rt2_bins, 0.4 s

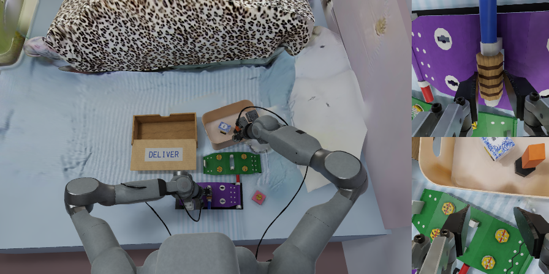R 599 -183 167, 26 22 -94, 42 -90 -10, 49. L 356 -34 64, 13 -38 -92, 3 93 -38, 26. Camera 55 -22 1418, 40 -1 -91, -3 -100 -1

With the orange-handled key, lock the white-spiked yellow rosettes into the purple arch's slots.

0 165 122 129 121 124 137 127 128 128 128 128 128 128 255
